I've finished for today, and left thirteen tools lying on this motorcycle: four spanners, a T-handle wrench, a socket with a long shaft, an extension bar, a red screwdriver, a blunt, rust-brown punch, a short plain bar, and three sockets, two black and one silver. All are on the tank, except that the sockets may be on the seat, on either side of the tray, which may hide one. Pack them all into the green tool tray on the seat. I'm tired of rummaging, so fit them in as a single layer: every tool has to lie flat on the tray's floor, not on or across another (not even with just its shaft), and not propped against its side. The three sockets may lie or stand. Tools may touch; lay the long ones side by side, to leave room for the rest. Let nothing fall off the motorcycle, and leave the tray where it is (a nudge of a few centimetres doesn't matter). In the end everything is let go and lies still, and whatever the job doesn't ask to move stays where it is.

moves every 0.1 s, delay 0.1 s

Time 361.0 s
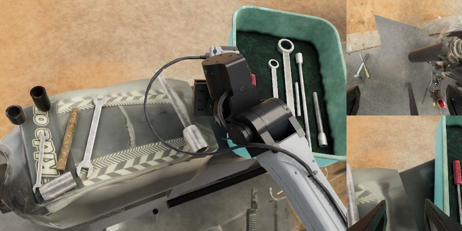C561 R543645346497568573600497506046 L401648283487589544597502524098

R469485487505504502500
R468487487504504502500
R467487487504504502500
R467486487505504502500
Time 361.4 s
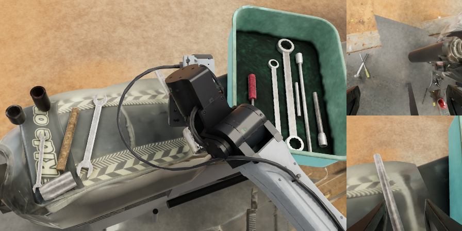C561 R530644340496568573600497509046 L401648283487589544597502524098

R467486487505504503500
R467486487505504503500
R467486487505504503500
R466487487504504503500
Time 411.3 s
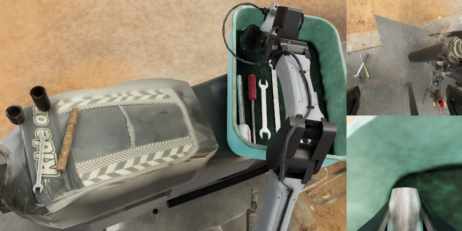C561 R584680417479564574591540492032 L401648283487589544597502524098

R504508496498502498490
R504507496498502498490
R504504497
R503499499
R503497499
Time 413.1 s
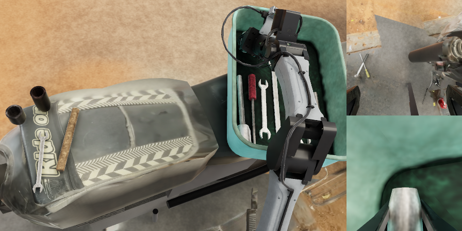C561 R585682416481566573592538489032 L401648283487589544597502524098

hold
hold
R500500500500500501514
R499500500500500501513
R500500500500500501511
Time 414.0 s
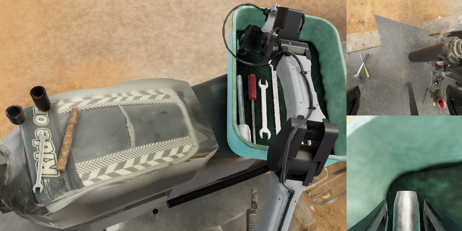C561 R585679415481564574592538490044 L401648283487589544597502524098

R506486497
R511467495502502500500
R516456495505503500500
R512449487504503499500
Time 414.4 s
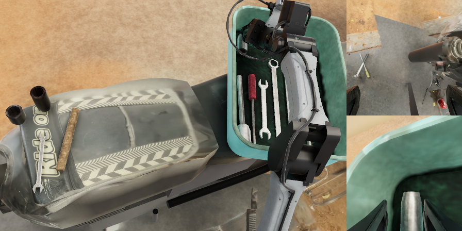C561 R586672415481563575592539490044 L401648283487589544597502524098

R507436483505501498500
R490437474505499497507
R478442468504497495507
R470463465500496495508
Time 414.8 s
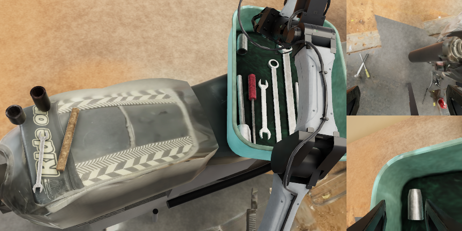C561 R588654409482561578592539491048 L401648283487589544597502524098

R464485468496495494505
R463505472492494495500
R465516474490495494505
R467517474492496494505
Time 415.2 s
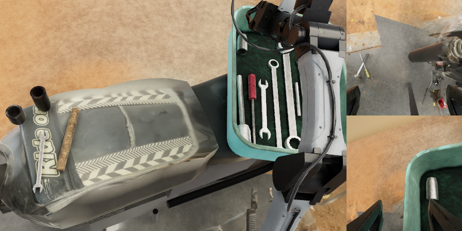C561 R577642398479560577593536497056 L401648283487589544597502524098

R466513473493496493500
R466508473496497493500
R467507473498497493500
R468509474498498493500
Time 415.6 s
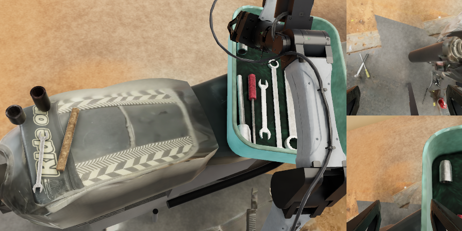C561 R565643388478564573595532501059 L401648283487589544597502524098

R468510474497498493500
R468511475497499493500
R469512475498499494500
R470512475498500494500
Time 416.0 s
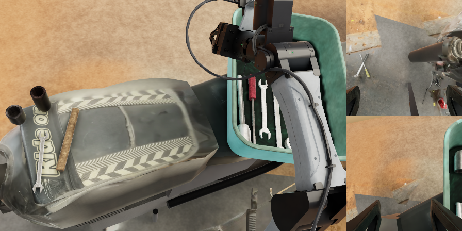C561 R553642379477565573596526507059 L401648283487589544597502524098

R470512475498500494500
R470511476498500494500
R470511476498500494500
R470512475498500494500
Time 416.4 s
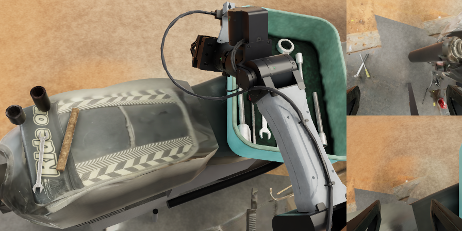C561 R541642370476565572597522513059 L401648283487589544597502524098

R471512475498501494500
R471512475498501493500
R472513475498501493500
R473514475498501493500
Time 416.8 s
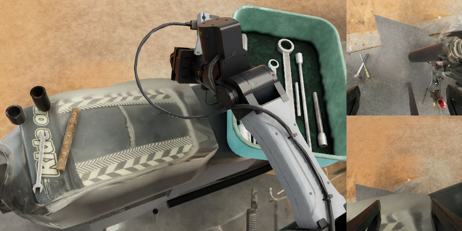C561 R529641361474564572597518518059 L401648283487589544597502524098

R473515474498501493500
R473514474498502492500
R473514474498502492500
R473512476499502493500
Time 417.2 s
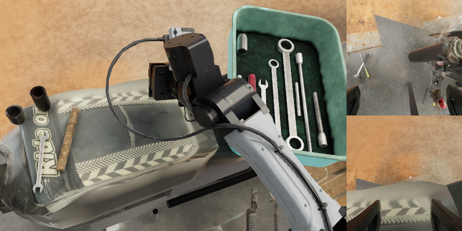C561 R517641351474565571596514523059 L401648283487589544597502524098

R472509478500502494500
R472508479501502494500
R470507480501502494500
R468510482501502493500
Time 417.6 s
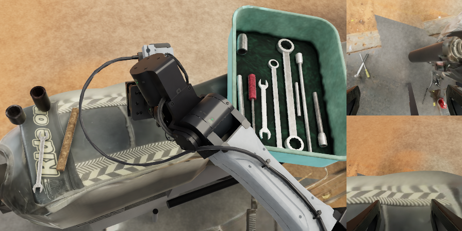C561 R507641341473565571596510527059 L401648283487589544597502524098

R467513483500502493500
R466514483500503493500
R466513482501503493500
R465511482502503494500
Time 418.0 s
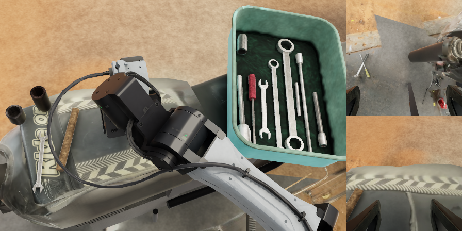C561 R496641332473566570595507530059 L401648283487589544597502524098

R465511481502503494500
R468511483502503494500
R471512486502503494500
R477512490502504495500
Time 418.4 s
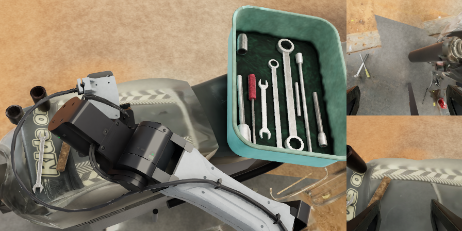C561 R485640323473566570594504533059 L401648283487589544597502524098

R480512493502504495500
R483513495501504495500
R485513496501503495500
R486514496501503496500
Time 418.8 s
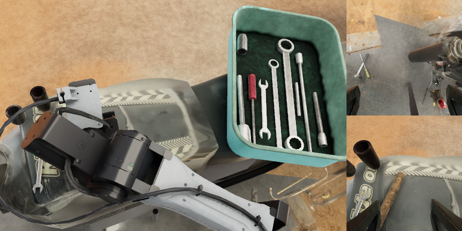C561 R479640320474566571595503533059 L401648283487589544597502524098

R488514497501503495500
R488515497501503495500
R488515497502503495500
R488516497502502495500
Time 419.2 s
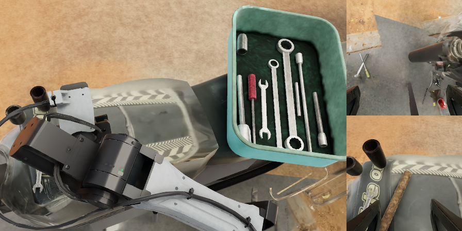C561 R477639318474565571595503532059 L401648283487589544597502524098

R491515498501502494500
R493515500501503494500
R494516502501503495500
R494517502501503495500
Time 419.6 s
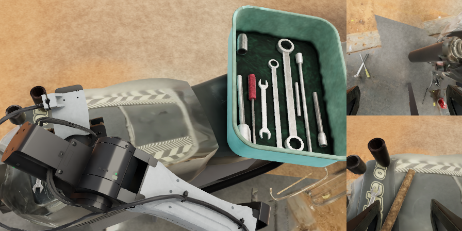C561 R475639316474565571595503532059 L401648283487589544597502524098

R495517502501502494500
R495516502501502494500
R496514501501501495500
R498508501
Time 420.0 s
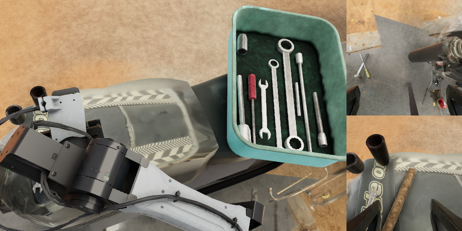C561 R474642317477566572595500531059 L401648283487589544597502524098

R501502500
R501502501
hold
hold
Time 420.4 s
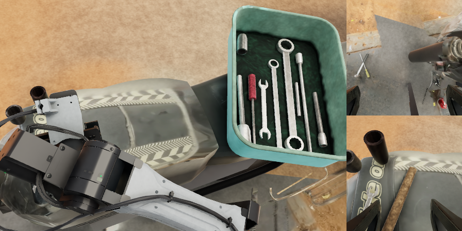C561 R474643317478566572595498530059 L401648283487589544597502524098

hold
hold
R501498499
R501497499
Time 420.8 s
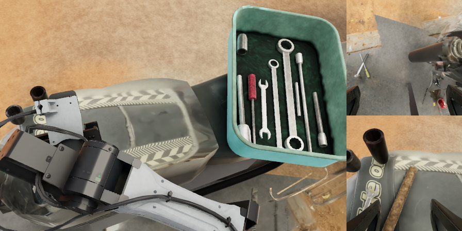C561 R474644317479566572595497530059 L401648283487589544597502524098

R501497499
R501496499
R501496499
R499504502501501501500
R497512505503501502500
R499520505503501501500
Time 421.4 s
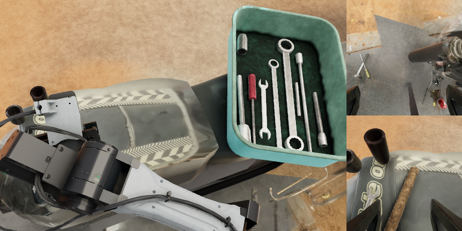C561 R472645317478565573595499530059 L401648283487589544597502524098

R503523504503501499500
R505519503
R506515502
R505510501
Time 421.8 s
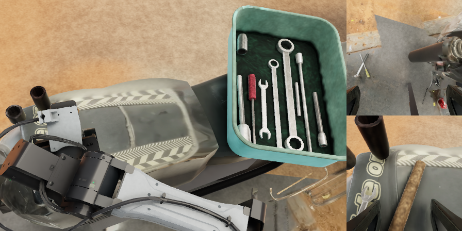C561 R471654318477563574596500529059 L401648283487589544597502524098

R505506501
R504502501
R503502501
R503502501500500498460
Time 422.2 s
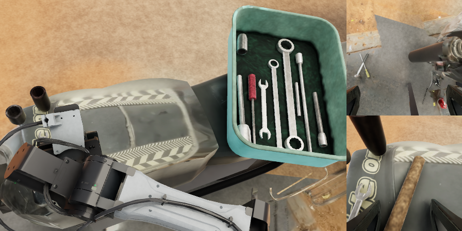C561 R472655318477562575596500529059 L401648283487589544597502524098

R502502501500500498460
R503502501500500497462
R502504501500500497480
R501503501500500498485
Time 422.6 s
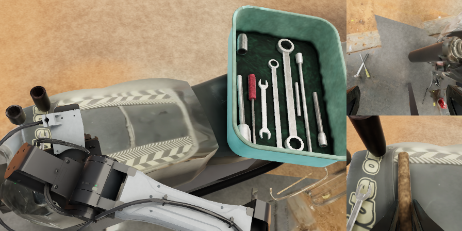C561 R472655318477562575596500529017 L401648283487589544597502524098

R501503501500500498485
R501503501500500498485
R501497501
R501491501
R498479502
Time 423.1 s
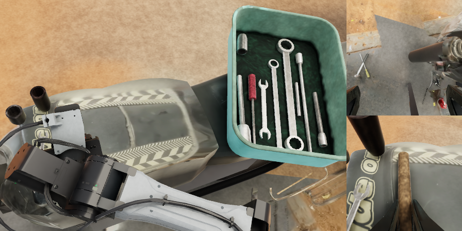C561 R474655318479563575596498529017 L401648283487589544597502524098

R494470503
R497458505502500505490
R504452507502500506490
R515455509502500506490
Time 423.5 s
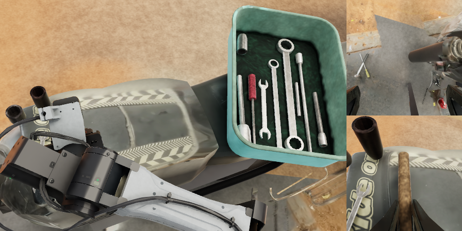C561 R475647317481565574595494530017 L401648283487589544597502524098

R522462512502500505490
R519477511501501503490
R512477506502501505490
R506474501503500508490
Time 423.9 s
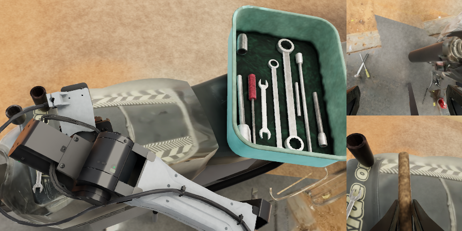C561 R480642320482566573595492530017 L401648283487589544597502524098

R504474501503500508490
R504475501503500508490
R504475501503501508490
R504479501502501507490
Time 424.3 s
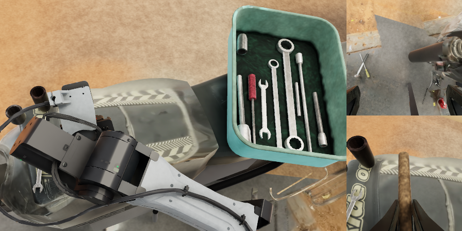C561 R480640320481565573595494531017 L401648283487589544597502524098

R503486502502501505490
R503494502
hold
R499504501
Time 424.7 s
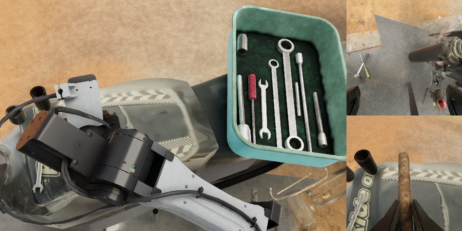C561 R482634320477562575595498530017 L401648283487589544597502524098

R498505501
R498505501
R498506501
R498506501
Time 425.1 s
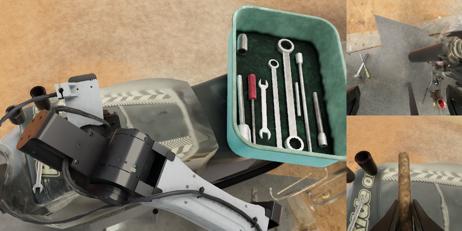C561 R481634320477562575595499530017 L401648283487589544597502524098

R499506500
R499505500
R499503500
hold
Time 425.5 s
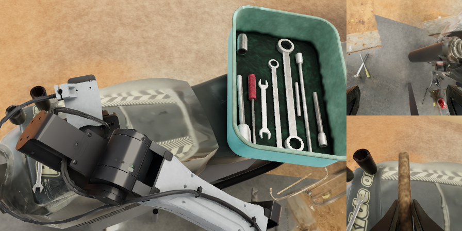C561 R481635320478563575595498530017 L401648283487589544597502524098

hold
R512502506
R524503511500501499490
R539501514500502497490
R545493515
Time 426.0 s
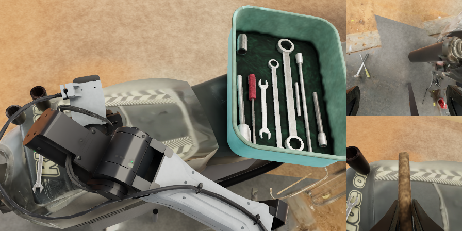C561 R485639323480564575596497528017 L401648283487589544597502524098

R543490513502500499490
R542494512501499497490
R540498512500499495490
R538501513500498495490
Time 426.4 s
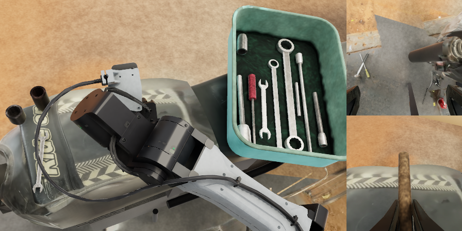C561 R499638330484562577597495523017 L401648283487589544597502524098

R538501513500499496490
R539500512500498495490
R538499512500499495490
R537499513501499495490
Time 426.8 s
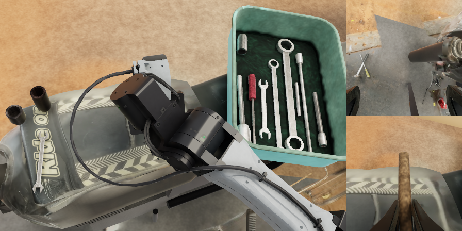C561 R513639337490563577598491520017 L401648283487589544597502524098

R537500513501498495490
R537501512500498495490
R537501512500498495490
R535500512500498495490
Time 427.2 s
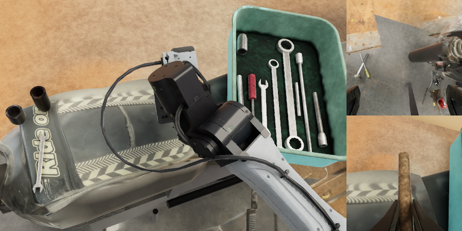C561 R527640343496562578598486516017 L401648283487589544597502524098

R535501512500498495490
R534501513499498495490
R535501513499498494490
R533501513500498495490
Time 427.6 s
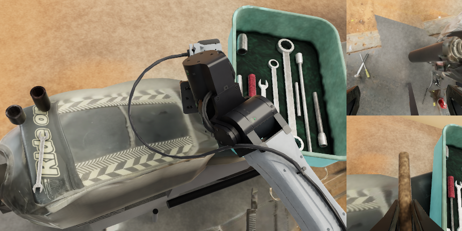C561 R540641350502562579598481511017 L401648283487589544597502524098

R533501513500498495490
R534501513500498495490
R533501513500498495490
R533501513500498494490
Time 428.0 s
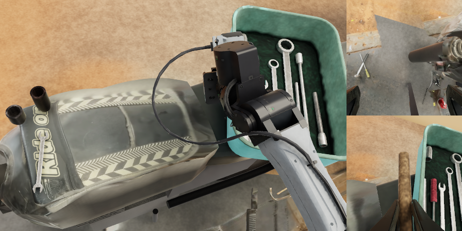C561 R554642356509561579597476507017 L401648283487589544597502524098

R533501513499498494490
R532501514499498495490
R532503516499498495490
R531505518499498495490
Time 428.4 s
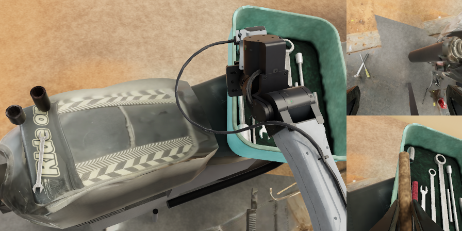C561 R568641361516559579596471502017 L401648283487589544597502524098

R531509519497498494490
R530513521496497494490
R531512523496497495490
R530508523498497495490
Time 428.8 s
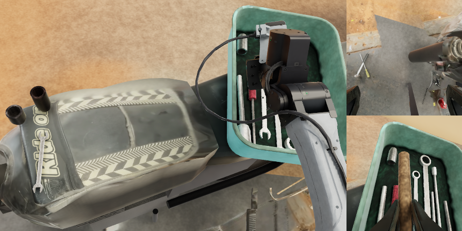C561 R581643366523559578594465498017 L401648283487589544597502524098

R531504523499498495490
R531499524500498496490
R531497524501498496490
R532495525501497496490
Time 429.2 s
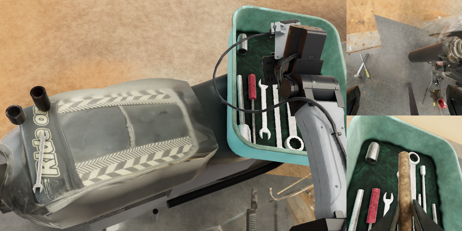C561 R594647372529559575592460496017 L401648283487589544597502524098

R532495525501497496490
R532495526501497496490
R532496526501497496490
R532497526501497496490
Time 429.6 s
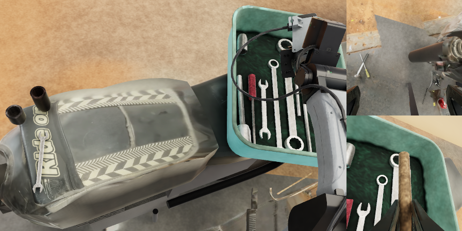C561 R607648379535558573590456493017 L401648283487589544597502524098

R532496526501497496490
R533498526501497497490
R533500526502497497490
R533502525502497497490
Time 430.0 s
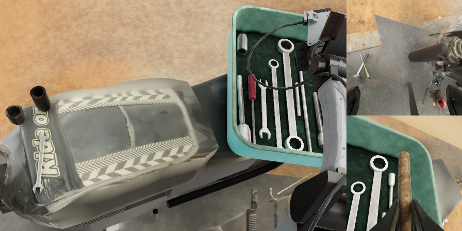C561 R620649385539557572587452490017 L401648283487589544597502524098

R529511524501497497490
R525518523501497497490
R522523521501496498490
R516531517500496499490
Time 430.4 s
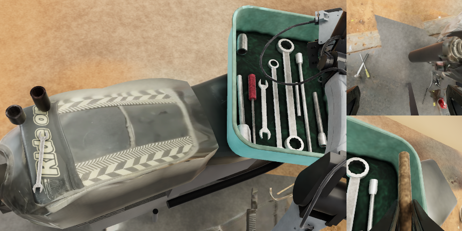C561 R631654391543555572585449488017 L401648283487589544597502524098

R511541513499496500490
R506551510497496501490
R501554508496495502490
R498550506496495503490
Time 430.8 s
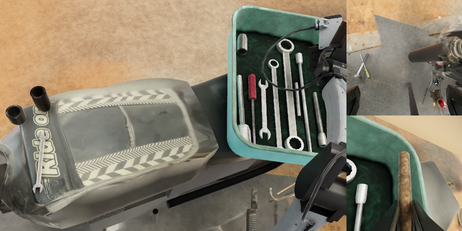C561 R637662394545551573584447485017 L401648283487589544597502524098

R497541505496495503490
R496532505497496502490
R496525505498496502490
R496523505498496502490
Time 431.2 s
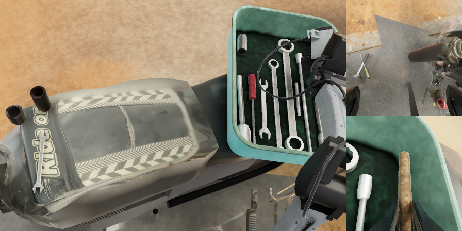C561 R637672394544553572584447487017 L401648283487589544597502524098

R496523505498496502490
R496524505498496502490
R496525505498496502490
R496524505498496502490
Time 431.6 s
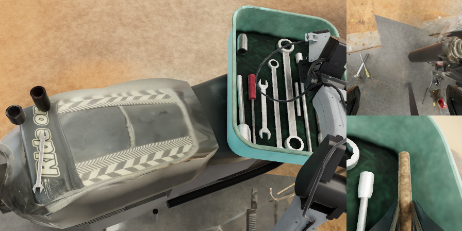C561 R637675394544552573584447487017 L401648283487589544597502524098

R496523504498496502490
R496521504498496502490
R496518504498496502490
R496516505498496502490
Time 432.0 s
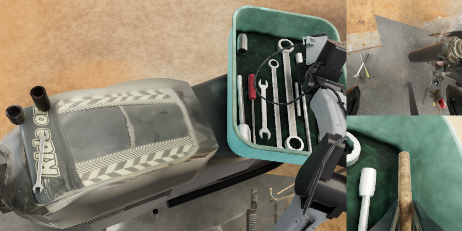C561 R637678394544553573584447487017 L401648283487589544597502524098

R496514505498496502490
R496513505498496502490
R496513505498496502490
R496513505498496502490
R497510504499497502490
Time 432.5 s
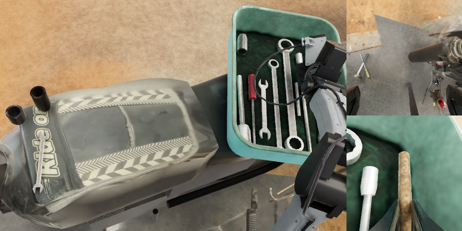C561 R637679394543554573584448488017 L401648283487589544597502524098

R498505503
hold
R500498501
R500498500
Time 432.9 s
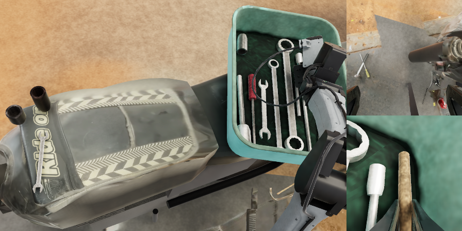C561 R636682395541555573585449491017 L401648283487589544597502524098

R501498500
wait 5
R501501500
R501504500
R501504500499500500514
R501506499498500500511
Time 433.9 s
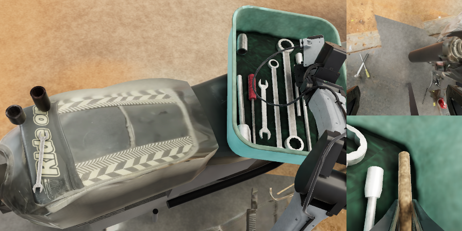C561 R636681396541554574585449490017 L401648283487589544597502524098

R500507498498500500509
R500507498
R500507498
R500508498
